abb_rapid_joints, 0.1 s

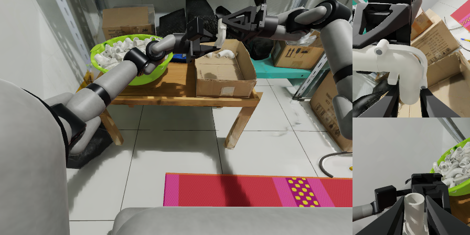R joints -42 25 -1 -82 58 66 -67, 605 -78 233, 9 99 6, 72 -2 -69, 25. L joints -41 23 -32 -81 14 -31 -49, 602 -63 173, 13 -99 -7, -70 -5 -71, 24. Torso joints 0. Base. Camera 66 59 399, 70 0 -72, 0 -100 0
T_ROB_R: MoveAbsJ [-41.7,25.3,-1.3,-82.0,58.1,66.3,-66.6], vmax, fine, tool0;
T_ROB_R: g_MoveTo 25.4;
T_ROB_L: MoveAbsJ [-41.0,23.2,-31.7,-80.8,14.3,-30.6,-49.4], vmax, fine, tool0;
T_ROB_L: g_MoveTo 24.1;
Set_torso [0.0];
Set_base [0.0,0.0,0.0];

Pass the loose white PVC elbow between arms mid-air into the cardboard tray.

T_ROB_R: MoveAbsJ [-41.7,25.3,-1.3,-82.0,58.1,66.8,-66.6], vmax, fine, tool0;
T_ROB_R: g_MoveTo 15.8;
T_ROB_L: g_MoveTo 50.0;
Set_base [-0.3,-0.2,0.0];
